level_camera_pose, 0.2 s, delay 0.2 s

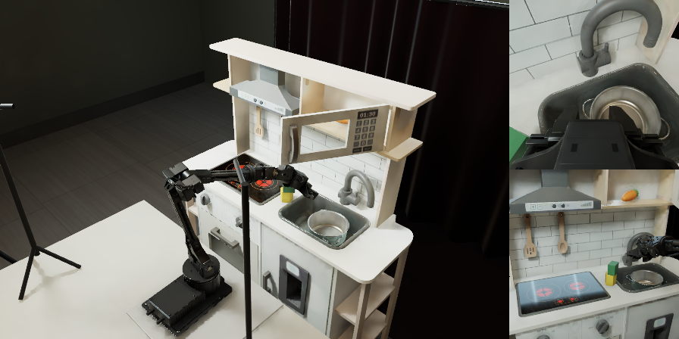R 153 720 1034, 72 60 34, 38 6 -92, 30. Camera 870, -1 53 85, 100 1 0
R538680508572560534538506408030

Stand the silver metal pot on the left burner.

R539689509559573535552498415030
